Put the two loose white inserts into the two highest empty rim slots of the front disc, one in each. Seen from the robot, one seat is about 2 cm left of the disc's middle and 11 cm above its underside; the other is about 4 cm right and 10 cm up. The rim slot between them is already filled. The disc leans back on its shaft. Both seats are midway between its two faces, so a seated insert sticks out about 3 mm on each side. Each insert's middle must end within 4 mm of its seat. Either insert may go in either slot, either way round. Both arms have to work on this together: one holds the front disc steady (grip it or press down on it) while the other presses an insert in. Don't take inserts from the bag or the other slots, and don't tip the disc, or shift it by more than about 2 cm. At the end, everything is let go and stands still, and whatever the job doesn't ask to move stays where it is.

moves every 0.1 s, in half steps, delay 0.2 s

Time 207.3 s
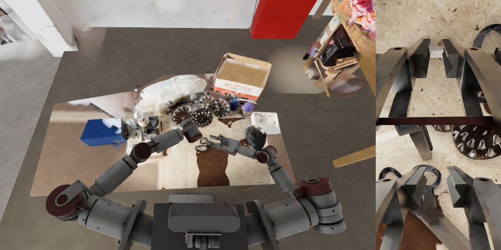C565 R541786358431554549558500582026e643750266 L519795367515597520582500442015e459696309

L500510508e518494488
L500504502e517492491
L498510513e518496488
L499504504e517492491
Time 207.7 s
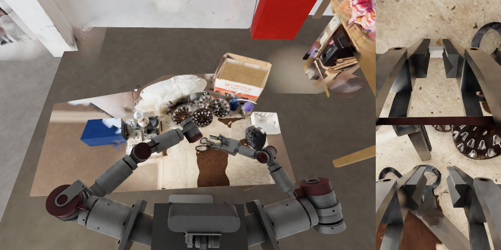C565 R541786358431554549558500582026e643750266 L520795366515597520582499443015e459695309

L497510507e518496488
L498506500e516492489
L496510509e516496489
L496508511e516494489
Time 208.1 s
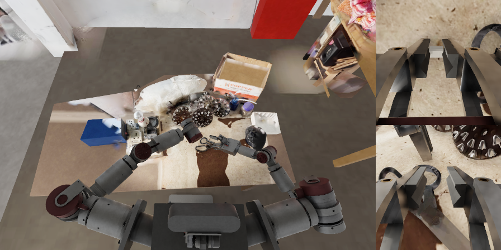C565 R541786358431554549558500582026e643750266 L520795366515597520582499442015e459695309

L499506504e517492491
L492510522507502503500e516498489
L497506507e515492491
L494512520507504503500e516498489
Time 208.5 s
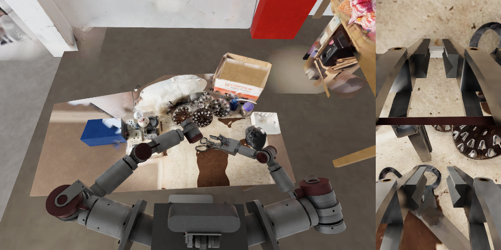C565 R541786358431554549558500582026e643750266 L520795365515597518582497443015e459695309

L496510509e515496491
L495512515505504503500e516498489
L498506500
L497512505
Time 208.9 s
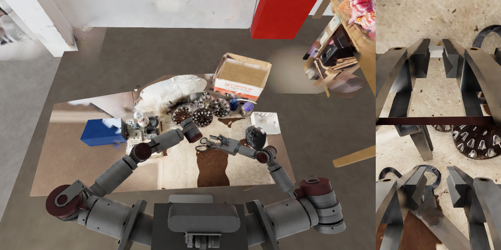C565 R541786358431554549558500582026e643750266 L520795366515597519582499443015e459695309

L495510505
L493510507
L497506505
L493512507
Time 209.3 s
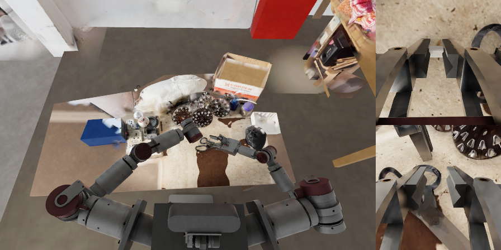C565 R541786358431554549558500582026e643750266 L520795366515597519582498443015e459695309

L495510505
L494514503
L498506498e498504500
L496514499
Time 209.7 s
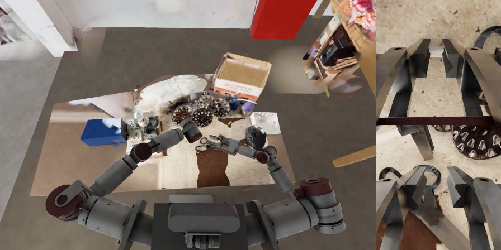C565 R541786358431554549558500582026e643750266 L520795367516597520582498443015e459695309

L500506498
L498510502
L496510503
L497510505
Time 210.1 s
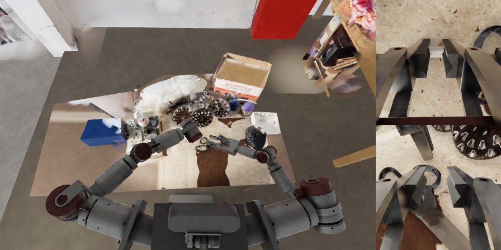C565 R541786358431554549558500582026e643750266 L520795367515597520582499443015e459695309

L496510511507504503500
L500506502e498504500
L496514511507506505500e498510498
L496506503
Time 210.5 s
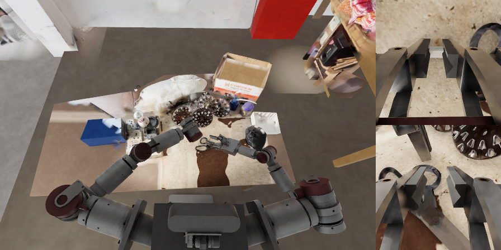C565 R541786358431554549558500582026e643750266 L520795366516597519582498443015e459695309

L494512501
L495510505
L494510503e498508498
L493510507e498508498
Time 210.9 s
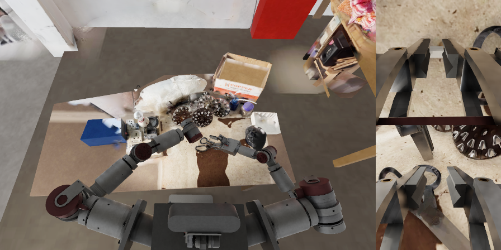C565 R541786358431554549558500582026e643750266 L520795366515597520582499443015e459695309

L498506502e498504500
L491512516507504503500e498510498
L496506503e498506500
L494512509505504503500e500510498
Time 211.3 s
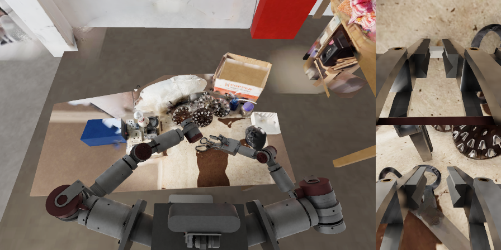C565 R541786358431554549558500582026e643750266 L520795366515597519582498443015e459695309

L498506502
L500508500510504498500
L500500498513502491500
L500500500500500500500
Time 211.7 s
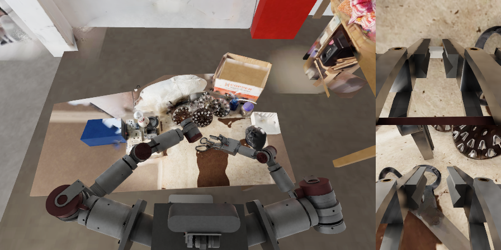C565 R541786358431554549558500582026e643750266 L519795367515597520582499443015e459695309

L500500500500500500500
L503504493
L501502496
hold
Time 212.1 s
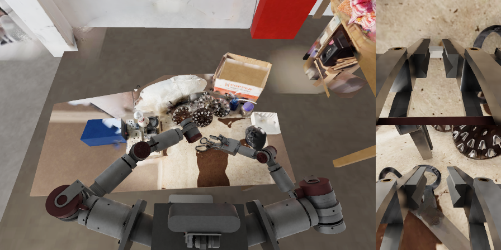C565 R541786358431554549558500582026e643750266 L519795366515597520582499443015e458695310

hold
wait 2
L499494496
L497490494502500500500
L494488499506500497500
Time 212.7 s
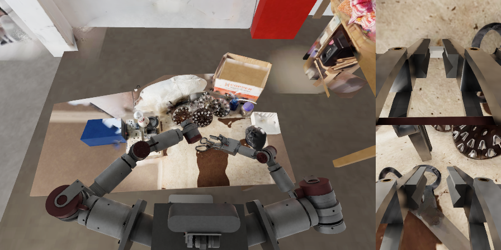C565 R541786358431554549558500582026e643750266 L520795365515597520582499443015e455693312

L494486501509502494500
L493488505516502489500
L495490507524502485500
L494492509528504484500
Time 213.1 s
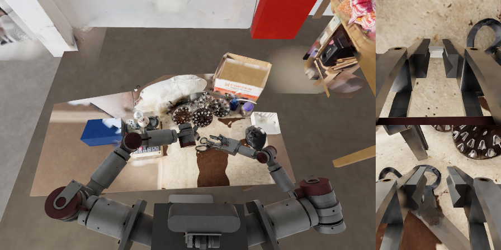C565 R541786358431554549558500582026e643750266 L520793364518595524583499444015e448689319

L496494509528504484500
L497496505517504491500
L498500502506504499500
L498500500
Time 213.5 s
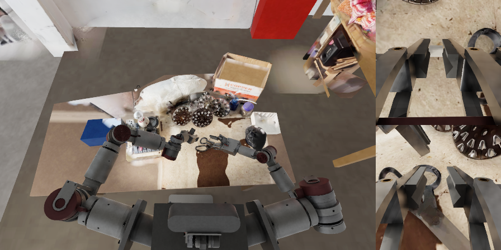C565 R541786358431554549558500582026e643750266 L519792365528587541583499444015e437686325

hold
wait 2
L502500502509502492500
L503500506516504487500
L499504506521508484500
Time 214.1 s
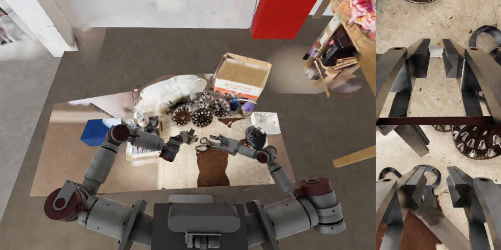C565 R541786358431554549558500582026e643750266 L520791366532584544582499443015e433689326

L499504506523506481500
L496508503516504489500
L496508501515504491500
L501502504518504486500
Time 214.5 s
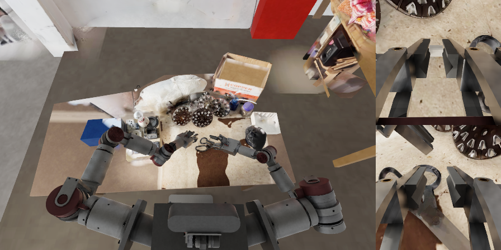C565 R541786358431554549558500582026e643750266 L520791367541574553580498440015e426697327

L498506502518504486500
L498506500518504486500
L498506500518506486500
L498508500518506486500
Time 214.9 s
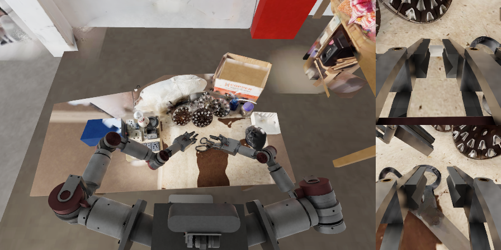C565 R541786358431554549558500582026e643750266 L521791368551560561578498437015e419708324

L498506502518504486500
L498506502518504486500
L500506500518504486500
L500506500518504486500
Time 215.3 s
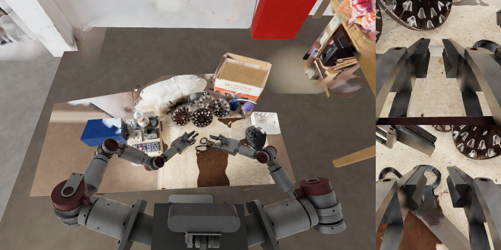C565 R541786358431554549558500582026e643750266 L521791370559546567576498435015e414718319

L500504500518506488500
L500504498511504494500
L499504496
hold
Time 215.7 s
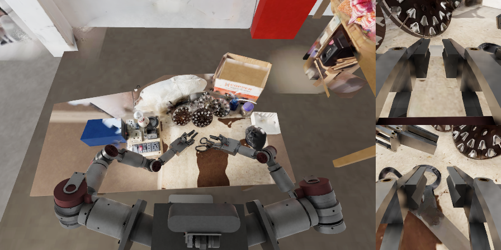C565 R541786358431554549558500582026e643750266 L520792371563533570574499433015e412724315

hold
hold
L500502500502500500500
hold
L500504500504500497500
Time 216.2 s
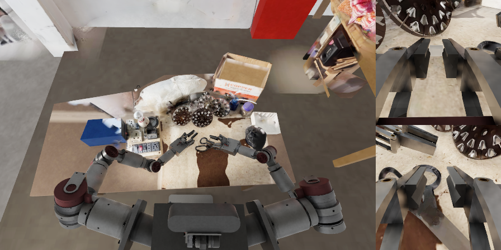C565 R541786358431554549558500582026e643750266 L521792370564533570574499433015e412725314

L500504500
L502506498
L502504500502500498500
L500504500504500497500
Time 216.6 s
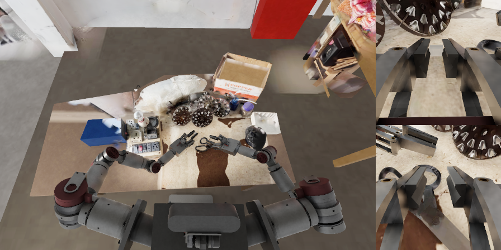C565 R541786358431554549558500582026e643750266 L521792370564531570574499433015e413726313

L500506498504502497500
L500506498504502497500
L500502500504500499507
L502502498502500500507
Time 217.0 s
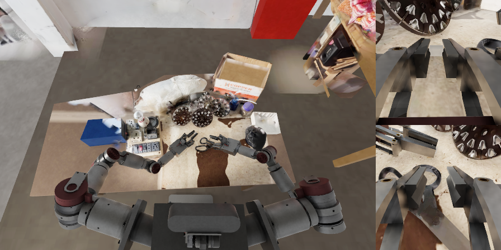C565 R541786358431554549558500582026e643750266 L521793371565528571574499432015e414727312

L500502498500500500505
hold
hold
hold
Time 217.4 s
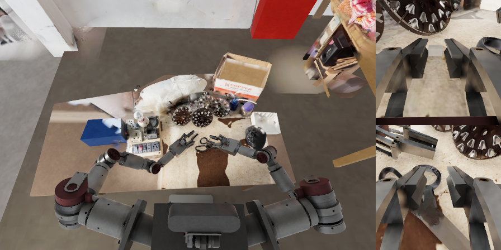C565 R541786358431554549558500582026e643750266 L521793370565528571574499433021e414727312

L500500500500500500509
L500500500500500500509
L500500500500500500506
hold
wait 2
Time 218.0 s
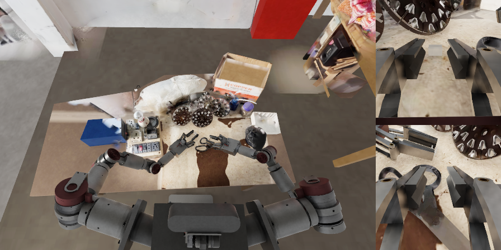C565 R541786358431554549558500582026e643750266 L521793370565528571574499433029e413727312

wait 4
L493494493
L485490487
L486494492
R489500504499502506500 L486492491
R480500510498506513500 L485488485
R481500508498506513500 L486492489
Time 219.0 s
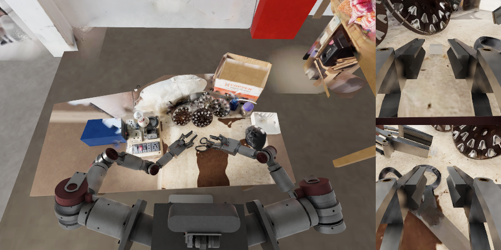C565 R541786358431553549558500582026e643750266 L519792368565528571574499432029e411727312

R481500506498506511500 L486490491496498503500
R477500509498508513500 L483484487493496505500
R473498509499508515500 L481482487493496505500
R473500509499508515500 L483484487494496503500
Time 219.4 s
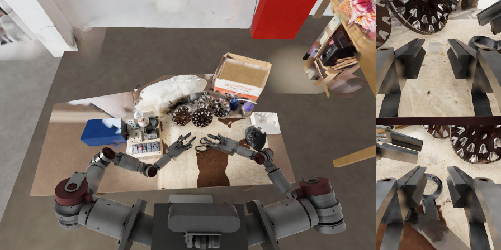C565 R537786360429548552561506579026e640751264 L516790365564530571574500433029e408727313

R481500506498506511500 L488488492494498503500
R483502505497504507500 L491492496
R483502509499502506500 L491490498498498502500
R483504509499502506500 L493492493496498503500
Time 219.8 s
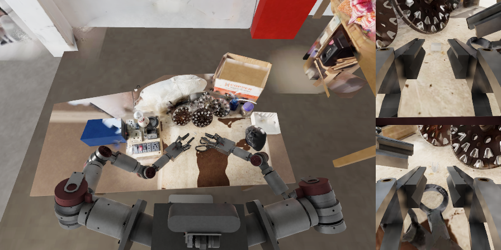C565 R533787362428542555565512575026e636752263 L513787362562535570575499434029e404724314

R483502509499504506500 L495492495
R485502507 L495494497498498500500
R487502505499502504500 L495494497
R487502507 L495494497498500502500
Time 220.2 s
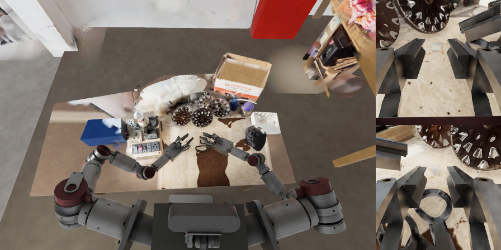C565 R530787364427540556565515574026e634753263 L512786361561537570576499435029e403724315

R489502506501502504500 L495496497
R489500506501504504500 L496496499498498500500
R493500504 L498496498
R492502502
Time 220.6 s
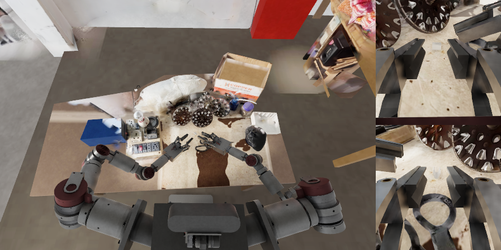C565 R528788365427538557566516573026e633753264 L511785360560538570576499435029e402723315

R494504503
R494502503
R494502503
R494500503
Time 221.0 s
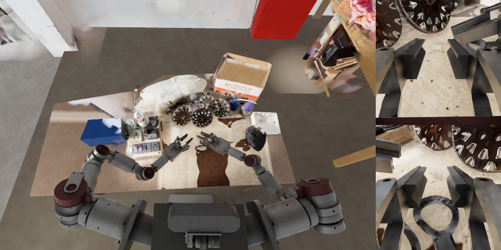C565 R527789366428538558567517572026e631753264 L511784360560538570576499435029e402723315

R494500503
R494502503
R496502503
R496502503
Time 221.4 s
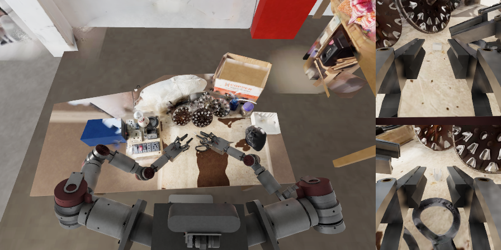C565 R526789366428538558567517572026e630753265 L511784360560538570576499435029e402723315

R496502503
R496502503
R496502503
R494500503
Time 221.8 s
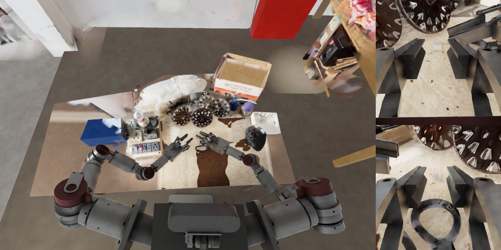C565 R525790367428538558567517572026e630753265 L511784360560538570576499435029e402723315

R494500503
R496500503
hold
hold
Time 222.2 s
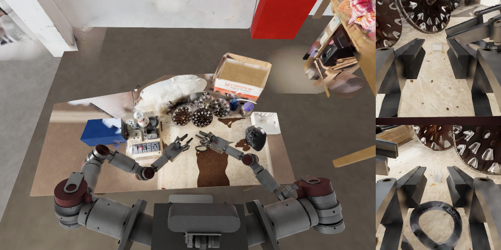C565 R524790367428538558567517572026e629753266 L511784360560538570576499435029e402723315

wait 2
R496502503498500502500
R493504504
R493504505
R495504505
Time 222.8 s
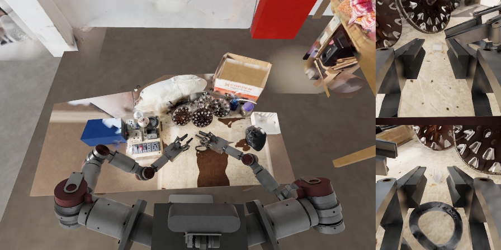C565 R524790368427538558567518572026e629753267 L511784360560538570576499435029e402723315

R495504505
R494504503
R494502503498498502500
R494502503
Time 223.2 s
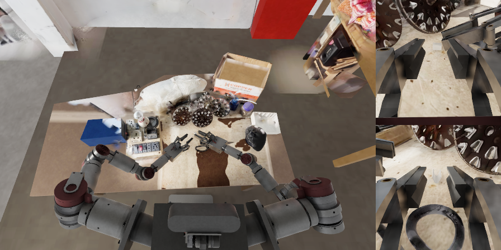C565 R523791369427537558567518572026e628753268 L511784360560538570576499435029e402723315

R497500505
R496502503
hold
R498502500
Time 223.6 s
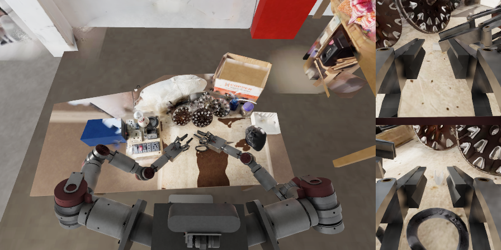C565 R522792369426537557566519573026e628753269 L511784360560538570576499435029e402723315

R498502502
R496502503
R496502503
R496502503
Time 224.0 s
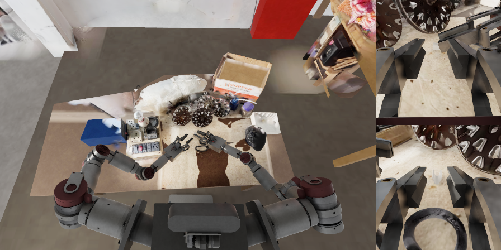C565 R522792370427537557566519573026e627753270 L511784360560538570576499435029e402723315

R496502503
R496502503498500502500
R496500503
R498500500500500502495
